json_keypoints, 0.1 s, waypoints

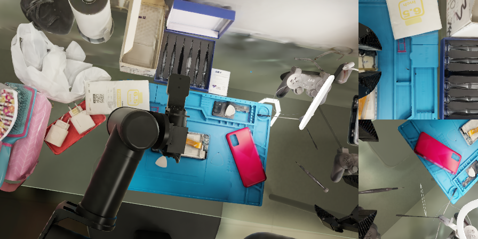R 151 -384 120, 28 32 -90, 76 -65 0, 105. L 270 71 43, 14 0 -99, -1 -100 -1, 35. Camera 181 163 1001, 12 -14 -98, 13 -98 15
{"right": {"points": [117.8, -422.3, 228.7, 103.9, -342.6, 120.2, 198.5, -424.6, 120.1]}, "left": {"points": [252.9, 70.7, 161.5, 269.3, 43.5, 42.6, 270.0, 99.0, 42.9]}}

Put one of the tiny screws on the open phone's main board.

{"right": {"points": [117.9, -422.5, 228.8, 104.0, -343.0, 120.1, 198.6, -425.0, 120.1]}, "left": {"points": [321.1, 57.0, 146.2, 308.5, 41.9, 26.8, 310.9, 73.1, 26.7]}}
